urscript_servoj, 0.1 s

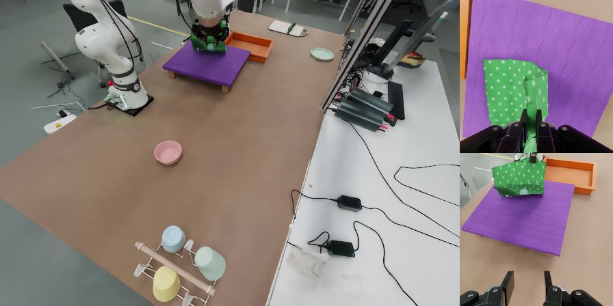R joints -3 -11 2 -121 36 90 -120, 415 -368 389, -27 58 -77, 91 41 -1, 40. L joints 37 -42 -82 -113 -50 97 -51, 234 32 308, -13 -8 -99, 36 -93 2, 12. Camera 831 -1084 771, -21 54 -82, 89 45 6
servoj([-0.0494, -0.2006, 0.0327, -2.1191, 0.6251, 1.5721, -2.1020]) # right
rq_move(139) # right
servoj([0.6442, -0.7307, -1.4260, -1.9781, -0.8684, 1.6968, -0.8831]) # left
rq_move(221) # left

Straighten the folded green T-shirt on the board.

servoj([-0.0508, -0.1570, 0.0172, -2.0690, 0.6616, 1.5166, -2.1322]) # right
rq_move(141) # right
servoj([0.5421, -0.7284, -1.3384, -2.0585, -0.8535, 1.6705, -0.8766]) # left
rq_move(255) # left
